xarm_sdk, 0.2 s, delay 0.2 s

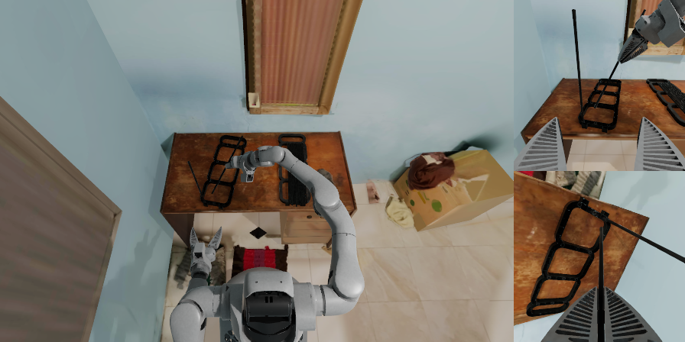R 672 181 290, 34 57 -75, -31 82 48, 7. L 340 265 273, 93 1 -37, 1 -100 1, 119. Camera -97 30 1513, 52 0 -85, -1 -100 -1
right.set_servo_cartesian([672.5, 180.7, 290.1, 147.4, 26.7, -175.7])
right.set_gripper_position(49)
left.set_servo_cartesian([339.8, 264.6, 273.1, 179.0, -68.1, 1.8])
left.set_gripper_position(840)

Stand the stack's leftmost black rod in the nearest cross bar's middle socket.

right.set_servo_cartesian([664.9, 200.5, 281.7, 153.2, 33.0, -156.1])
right.set_gripper_position(0)
